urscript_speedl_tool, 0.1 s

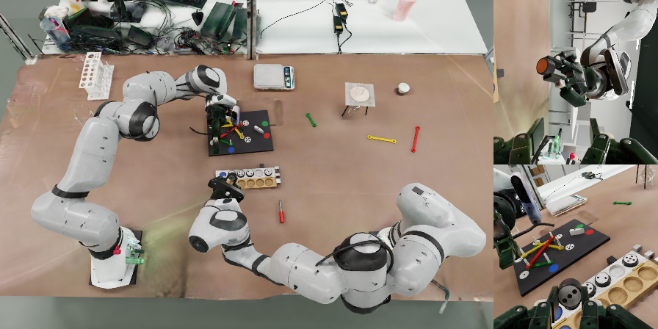R -63 1166 531, 24 48 84, 88 26 -40, 29. L -123 1118 634, 2 6 -100, 5 -100 -6, 55. Camera 1286, 0 89 45, 100 0 0

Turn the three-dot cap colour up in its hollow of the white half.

speedl(in_tool([0.006, -0.053, -0.051, 0.41, 0.39, -0.43]), a=5) # right
rq_move(254) # right
speedl(in_tool([-0.003, 0.003, 0.113, -0.01, -0.04, 0.01]), a=5) # left
rq_move(93) # left
